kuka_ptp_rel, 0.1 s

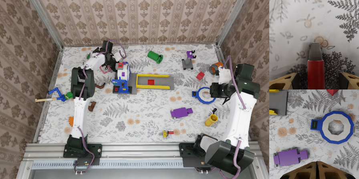R joints -24 63 68 -70 -17 -19, 238 -357 219, 48 9 -87, 0 -99 -10, 0. L joints -11 142 118 -42 18 35, 547 135 14, 30 -39 -87, -78 -62 0, 45. Camera -158 1 948, 49 3 -87, 0 -100 -3

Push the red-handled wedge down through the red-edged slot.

L: PTP_REL {A1 0.02, A2 0.05, A3 0.10, A4 -0.05, A5 0.00, A6 0.01}
L: GRIP(44.0)
